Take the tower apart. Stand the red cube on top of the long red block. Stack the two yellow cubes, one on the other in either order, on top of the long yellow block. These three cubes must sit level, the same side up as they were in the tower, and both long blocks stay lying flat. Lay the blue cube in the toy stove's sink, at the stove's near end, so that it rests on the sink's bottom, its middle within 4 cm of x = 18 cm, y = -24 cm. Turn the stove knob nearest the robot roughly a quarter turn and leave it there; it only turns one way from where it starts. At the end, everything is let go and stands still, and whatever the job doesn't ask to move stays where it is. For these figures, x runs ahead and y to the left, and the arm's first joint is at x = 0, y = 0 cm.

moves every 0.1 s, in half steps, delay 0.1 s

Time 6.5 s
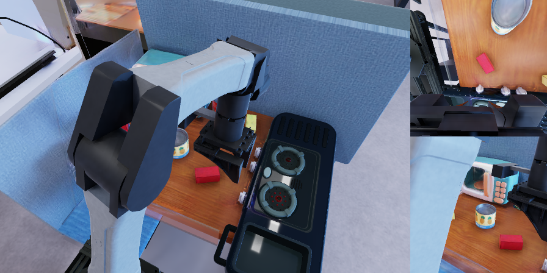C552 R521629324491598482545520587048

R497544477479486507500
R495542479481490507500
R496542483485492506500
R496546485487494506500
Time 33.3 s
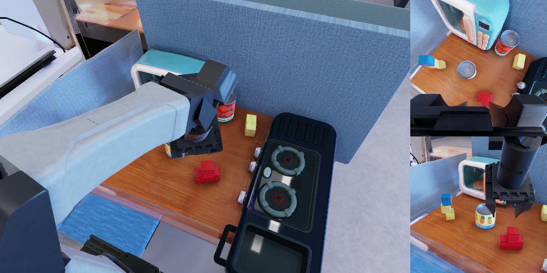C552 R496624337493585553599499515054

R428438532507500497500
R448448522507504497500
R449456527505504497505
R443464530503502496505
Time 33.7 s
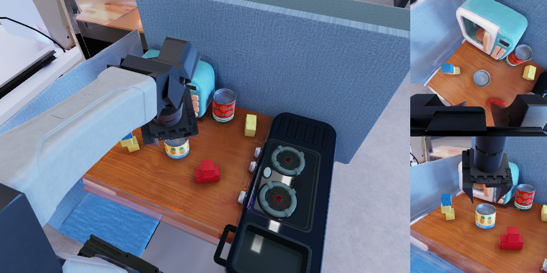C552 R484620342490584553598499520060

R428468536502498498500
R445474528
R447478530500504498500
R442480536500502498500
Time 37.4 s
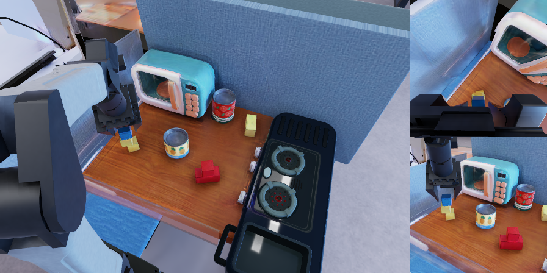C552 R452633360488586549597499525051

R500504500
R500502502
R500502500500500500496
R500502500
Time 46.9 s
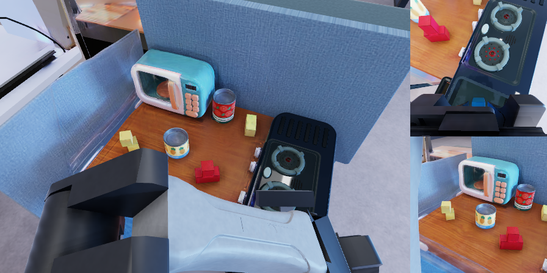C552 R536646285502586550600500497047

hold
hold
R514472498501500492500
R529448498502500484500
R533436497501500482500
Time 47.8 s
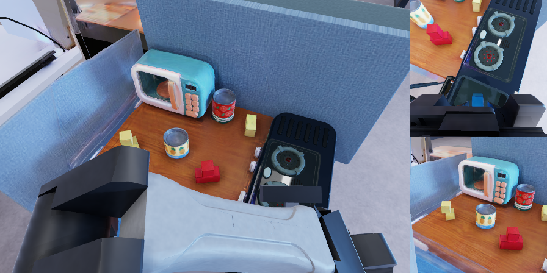C552 R536637284502586550600500496047

R460430534504496488505
R443446542505498495500
R451466533
R442478536504500503506
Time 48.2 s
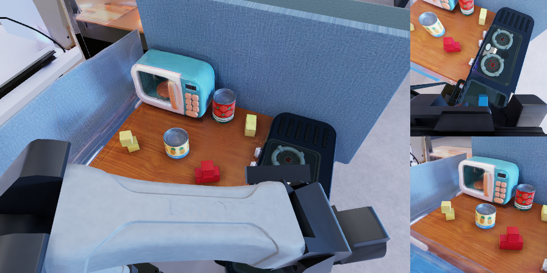C552 R531628288505585552600495499052

R435480543506500503506
R423474553506500503500
R421474557508502501506
R419478556508504503506
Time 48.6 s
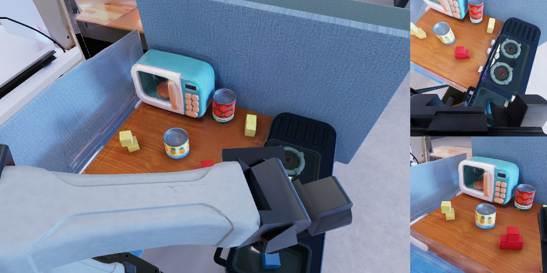C552 R520624296503584554600496502060

R421484555510504503500
R425486555510506503500
R425488555510506503500
R423490553508506503500
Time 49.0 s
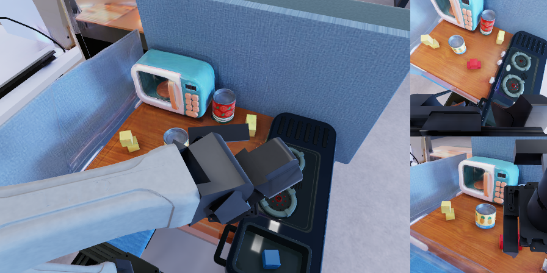C552 R509622305501582557600496504064

R426492549505508505500
R426494547505510505500
R428498546503512505500
R429500544503512505500
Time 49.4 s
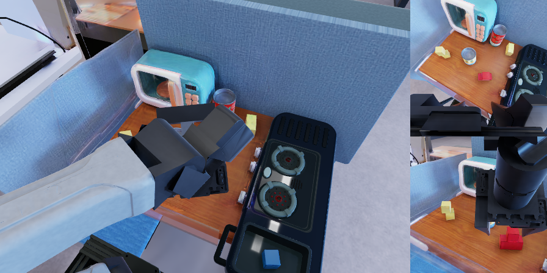C552 R495620317498578562600496508064

R431500542503514505500
R435502543503514505500
R437508543501514506500
R439514543499514506500
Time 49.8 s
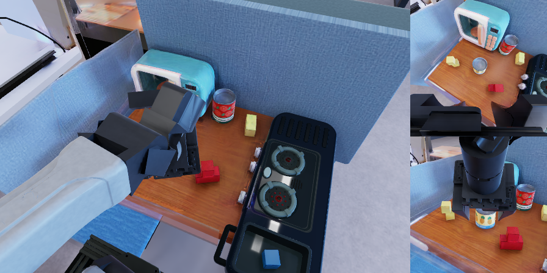C552 R485620325496577564600497509064

R439522541495514505500
R460522524493516505500
R466512527498516502500
R461498541506514499500
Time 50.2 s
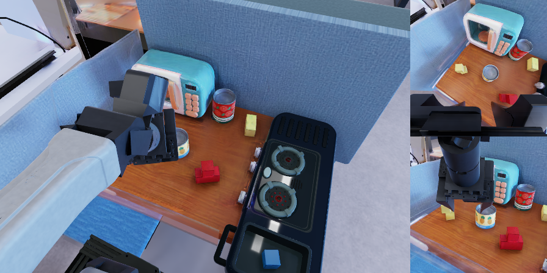C552 R474622333495577564600500508064

R449490555510508500500
R461490543508510501500
R463492547506512501500
R455488556510510500500
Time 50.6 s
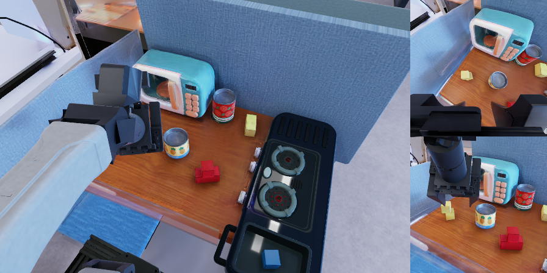C552 R467623339494575565600501509064

R443488566512508500500
R464482549510510500500
R468486550510512500500
R468488554510512500500
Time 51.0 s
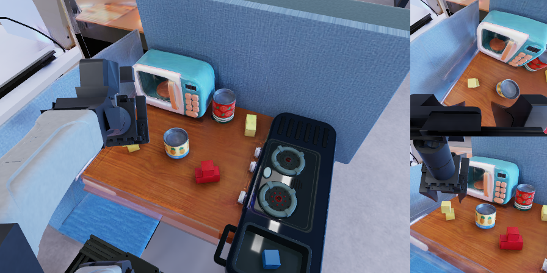C552 R458625346494575566600501509064

R461490557510508500500
R468490548510508501500
R481494534508508499500
R489498523506508499500
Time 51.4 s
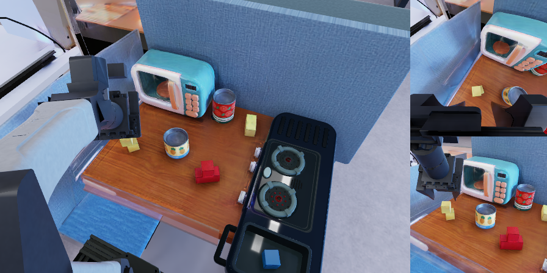C552 R453628353495574567600500507064

R494500515506506499500
R494502513506504499500
R495506507
R496516501500504500500
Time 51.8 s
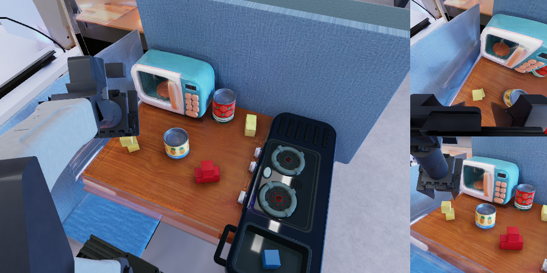C552 R452628355496573569600500506064

R494522497
R495526495496502499500
R497520493
R497512495
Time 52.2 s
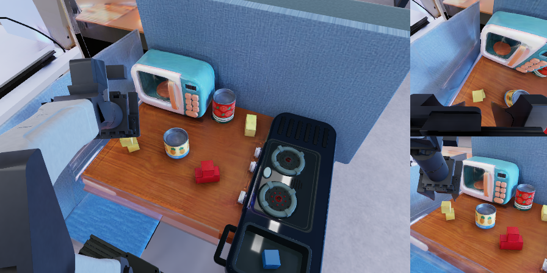C552 R452630355496573568600501505064

R497508495
R496506497
R496506497
R496506497
R497506495
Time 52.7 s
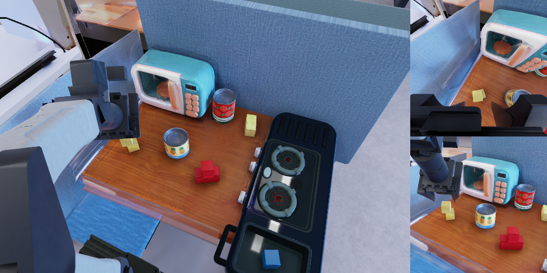C552 R452631355496574568600501505064

R498504498
hold
hold
hold
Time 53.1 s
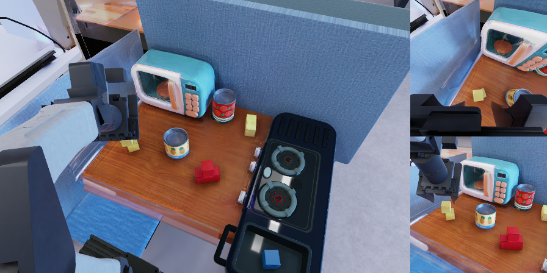C552 R452632355497574568600500505064

hold
R503506505500496498500
R508514511500490498500
R508524513498484498500
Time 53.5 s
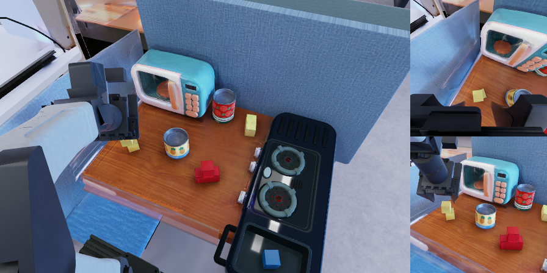C552 R452632356497573569600500505064

R504530511496476497500
R502536512496478499493
R497538518498482500493
R492534513498484502500
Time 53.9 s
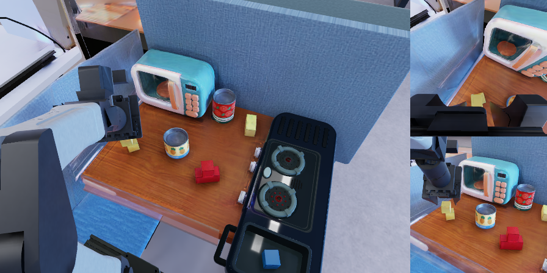C552 R452637359492573568599498513056

R489530508496488501500
R491518505498490502493
R493508503500492502493
R498502502
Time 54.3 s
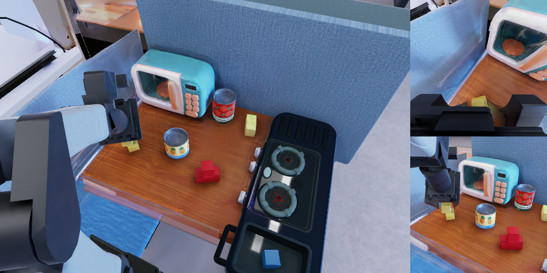C552 R451640360490574567599499516049

R498504502
R498504500500496500495
R498504500498496500495
R500506500
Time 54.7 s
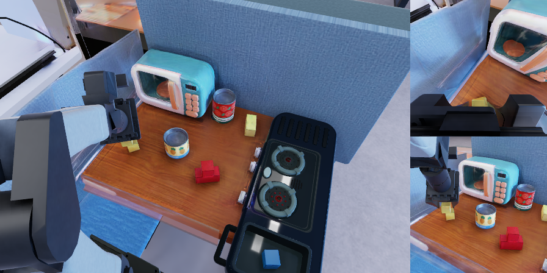C552 R451641360490573567599499516044

R502506500
R500502502500496500472
R498498502500496502472
R498498502500498502486
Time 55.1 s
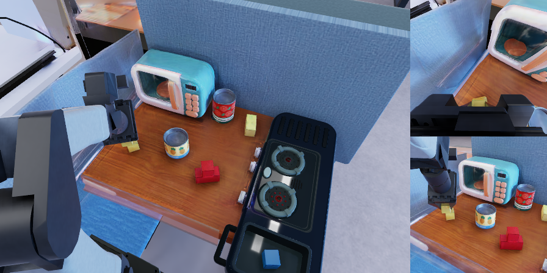C552 R451641360489574567598499518025

R500498502500498502492
R502498502500500500492
R502498502500500500492
R506468515508502501490
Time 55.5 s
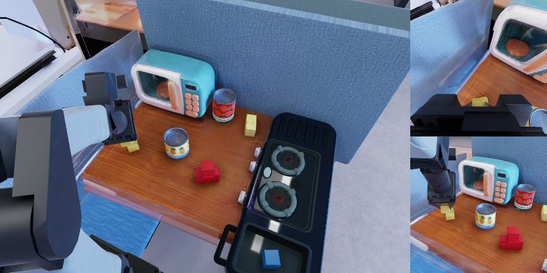C552 R450641360488574566598499519025

R508438529516504502490
R512428528516504502490
R510418528518504501490
R527414522516504500490
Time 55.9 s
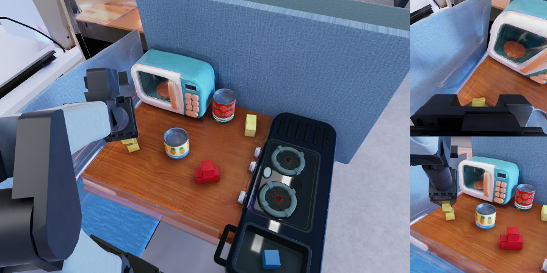C552 R452638361488573567598500517025

R545412521514506500490
R567416524512510500490
R575424526512510498490
R567432524512508498490
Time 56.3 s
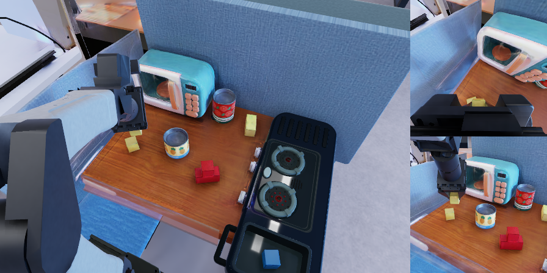C552 R460632363492573567599500512025

R567442522510506498490
R571448523508506499490
R579454524506506499490
R583460525504506499490
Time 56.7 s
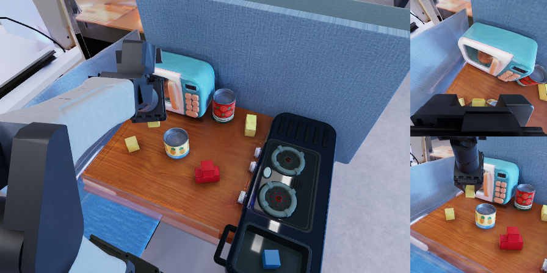C552 R475625365497572569600499505025

R582466522502506498490
R581464524505506497490
R554468520507502497490
R556470521507502497490
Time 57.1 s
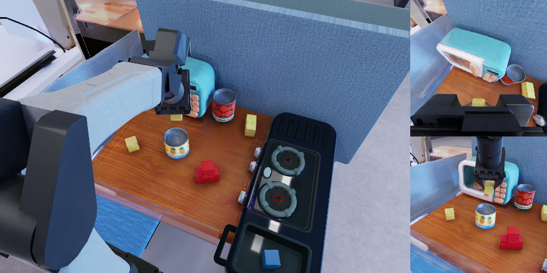C552 R488622367501573569600499499025

R562472519504504499490
R582472522504506499490
R560474517505504497490
R560476517505504497490
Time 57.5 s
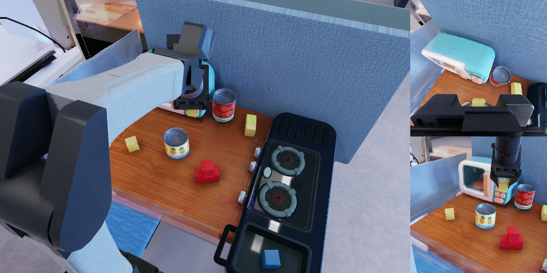C552 R499621369504573568600499495025

R564478518505504497490
R582476522505506497490
R562480515505506497490
R562482517505506497490
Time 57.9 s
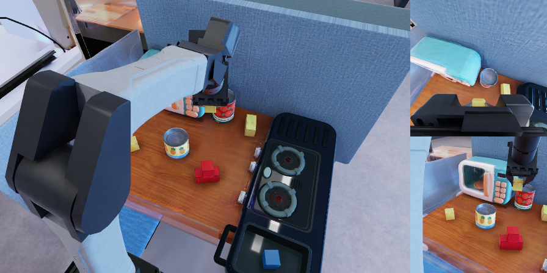C552 R511620370507573568600499491025

R566486520504506499490
R583488525504508499490
R562490515502506498490
R560498517503504496490
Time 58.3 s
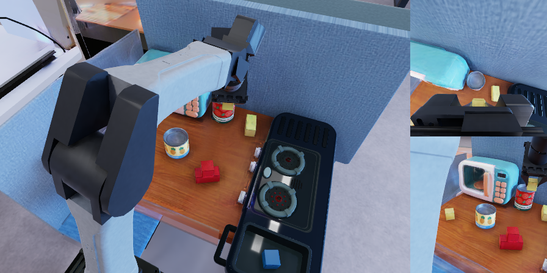C552 R522621373510573568599499486025

R561504521503504496490
R573510527505506497490
R569528523502506498490
R557534523503504496490
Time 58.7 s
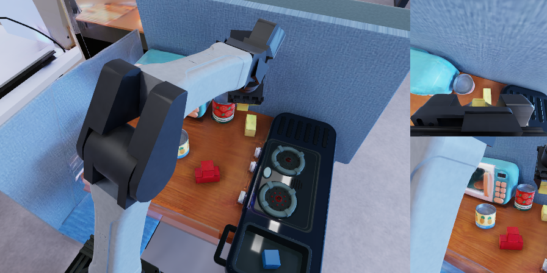C552 R531625375512573567599500483025

R543532525505502497490
R531520523505502497490
R520512515
R514508512505502497490
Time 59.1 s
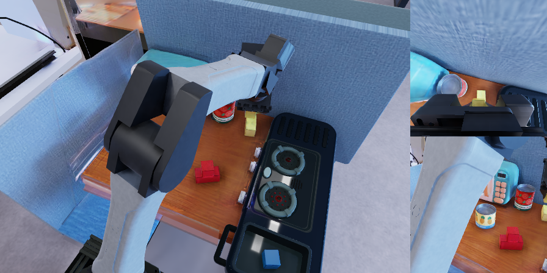C552 R536633377512574566598500482025

R509510507
R504518501500500500490
R501526496
R499532494495500503490
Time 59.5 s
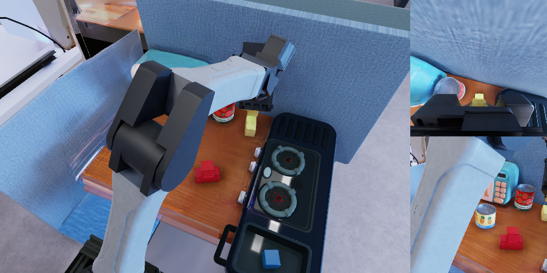C552 R537632378513572568598498482025

R497536491493502503490
R497536491495502503490
R499528492
R499522494
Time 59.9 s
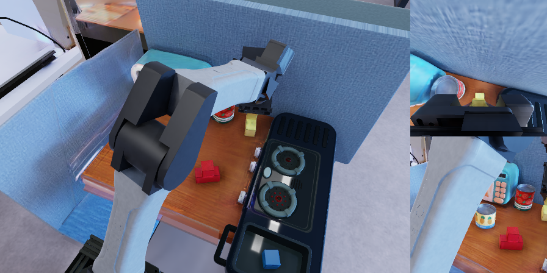C552 R536636378512573567598499483025

R501518494
R501516496
R501516494
R501516496
R501514494
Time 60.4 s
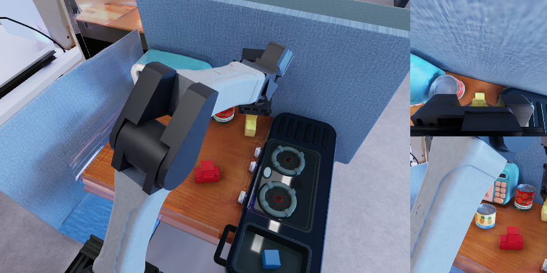C552 R537636377512573567598499483025

R501508496
hold
hold
hold
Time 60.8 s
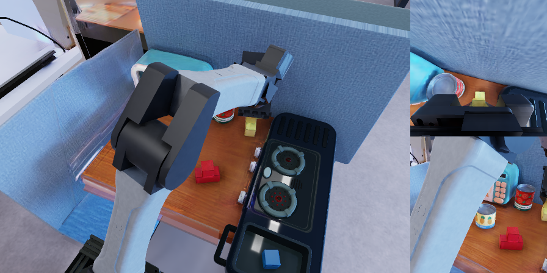C552 R536638377512574567598500482025

R505500507
R508502511502500498490
R509512509500500498490
R505516505500500500490
R504508503
R502504502
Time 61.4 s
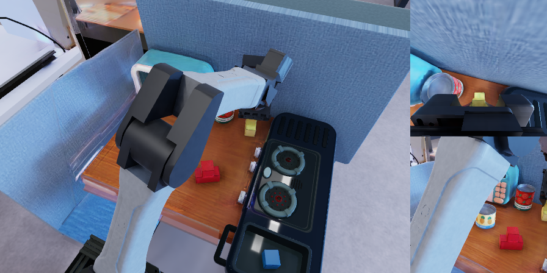C552 R537641377512574566598500482025

hold
hold
R500504500
R500504500
R500506500
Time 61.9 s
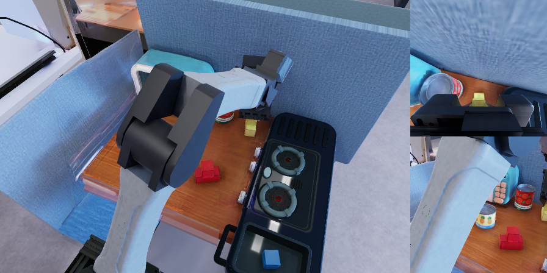C552 R537641378512574566598500482025

R500504500
R500504500500500500522
R500502500500500500522
R500502500500500500516
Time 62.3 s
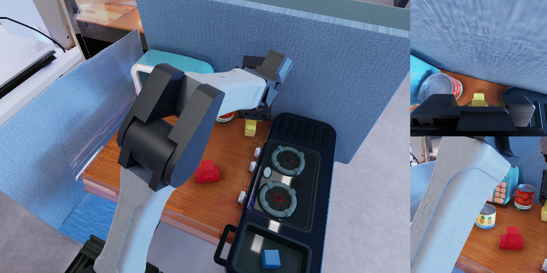C552 R537642378512574567598500482049

R498502500
hold
hold
hold
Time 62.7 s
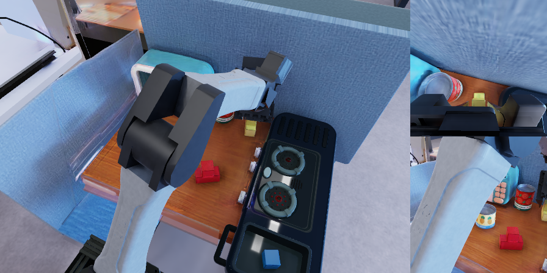C552 R537642378512574566598500482047

R505466505505500495500
R510434512509500491500
R511416510512500490500
R511400508512500490500
R499374506514498488500
R491350507516498486500
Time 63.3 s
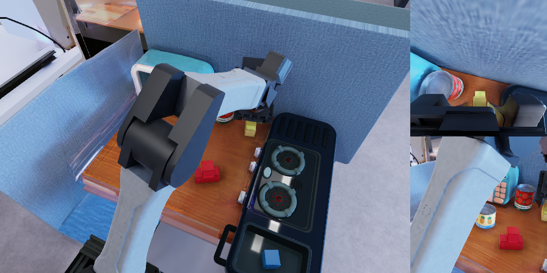C552 R536642376511576565598501482047

R468356499516494488506
R446376494514492490506
R430404483509490493500
R409434476505484497505
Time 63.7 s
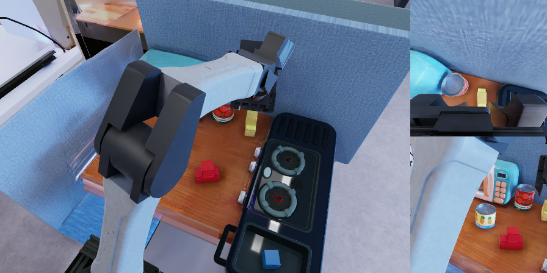C552 R533628374512573567599499483053

R403452473502482498505
R405454473503480496500
R404452477505478495506
R402450479507476495506
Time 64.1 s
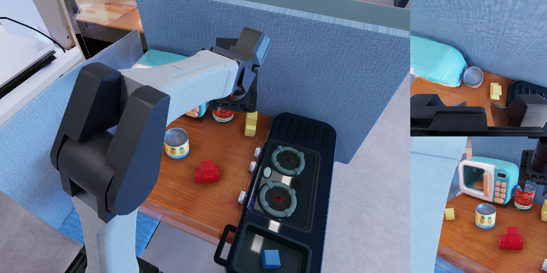C552 R517624369506574567600500492060

R402456477509476495500
R404462477509476497500
R404466477509476497500
R406468482509476495500
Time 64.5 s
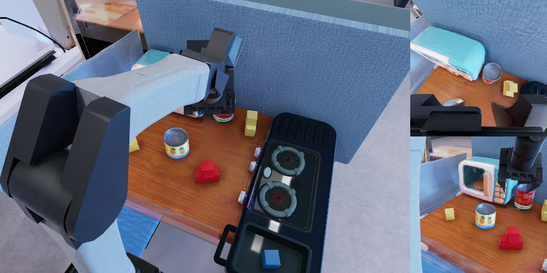C552 R504623366499575567600500501064

R404470481509476495500
R406472482511476496500
R410476482511478496500
R410480482509478497500
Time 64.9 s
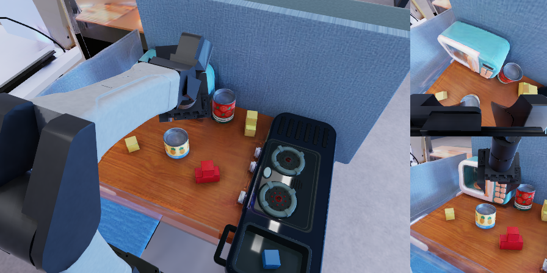C552 R489624362491574566599500513064

R410484482509478497500
R412488481509480497500
R414492479509482497500
R416498479508484499500
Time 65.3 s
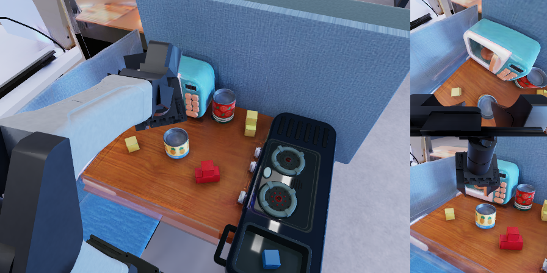C552 R474626359483574565597500526064

R424500482508486499500
R435510486504490499500
R447516490502494498500
R459518492
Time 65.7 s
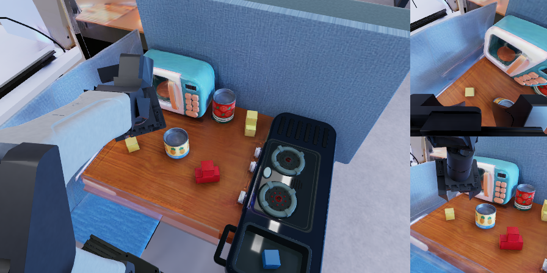C552 R462630357476573564594500535064

R467516493500498498500
R475514492
R482506497
R488510498
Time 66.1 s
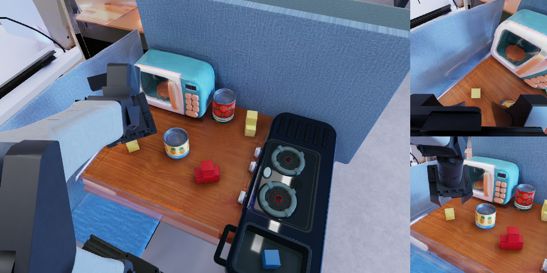C552 R457634356475573563593500537064

R492512501
R492514501
R492514501
R492514501
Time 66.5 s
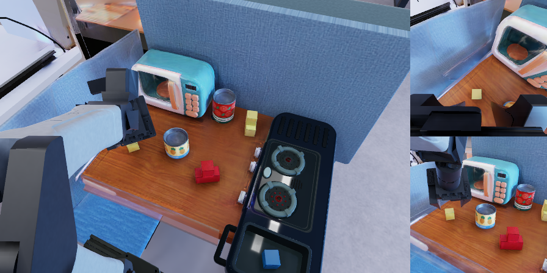C552 R456637356476573563593500536064

R491512503
R492508501
R492502499
R492498499
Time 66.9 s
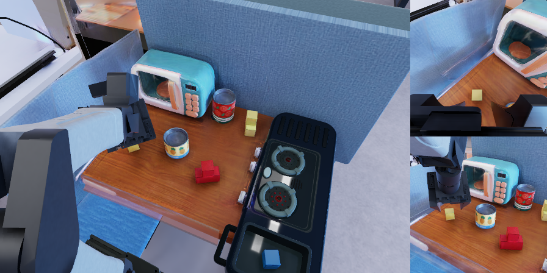C552 R456639356476574563593500536064

R494496499
R494496501
R494494501
R496494501
